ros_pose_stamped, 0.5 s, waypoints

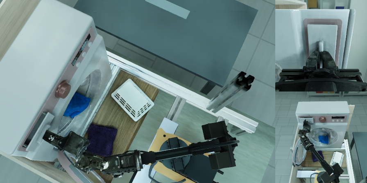R 309 126 427, 99 1 -14, 14 0 99, 7. Camera 86 94 1147, 11 -22 -97, -89 -46 0
pose: {position: {x: 0.3093, y: 0.1263, z: 0.4274}, orientation: {x: 0.530, y: 0.537, z: 0.467, w: 0.460}}
gripper: {position: 0.0072}

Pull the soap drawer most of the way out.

pose: {position: {x: 0.2753, y: 0.1266, z: 0.4274}, orientation: {x: 0.529, y: 0.539, z: 0.465, w: 0.461}}
gripper: {position: 0.0000}
